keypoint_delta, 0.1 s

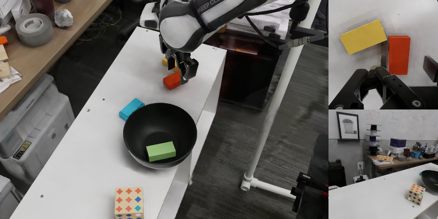R 36 746 692, 1 100 0, 54 0 -84, 61. Camera 790, 0 79 61, 100 0 0

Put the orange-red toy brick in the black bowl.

R493500501495500503502501497
